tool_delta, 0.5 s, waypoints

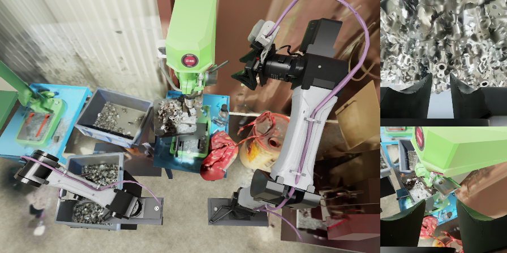R 136 409 410, -78 30 55, 47 -30 83, 52. L -454 1058 163, -26 97 -4, -11 1 99, 30. Camera 831, 0 88 48, 100 0 0

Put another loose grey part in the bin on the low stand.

R500500500500500500501 L508526363498498503501
